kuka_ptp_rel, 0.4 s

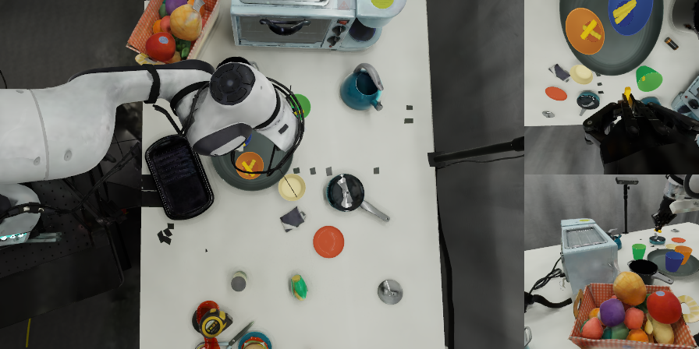R joints -4 42 2 -90 -15 152 30, 784 -48 173, 34 -12 -93, 35 94 1, 10. Camera 657 -183 938, 3 7 -100, 95 -32 0

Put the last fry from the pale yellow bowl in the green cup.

PTP_REL {A1 0.57, A2 4.57, A3 2.79, A4 5.97, A5 -0.19, A6 -1.97, A7 -5.13}
GRIP(0.0)
